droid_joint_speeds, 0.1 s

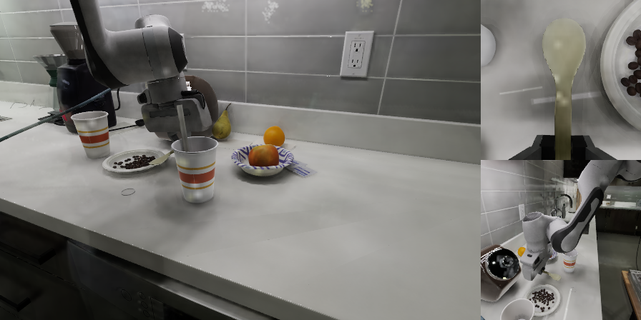R joints -25 34 33 -117 -43 137 -89, 572 53 56, -1 -18 -98, 14 97 -18, 12. Camera 52 -349 296, 83 38 -41, 42 -91 0

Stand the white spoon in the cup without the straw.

[0.78, -0.51, -0.12, -0.28, -1.03, -0.38, 1.62, 0.87]
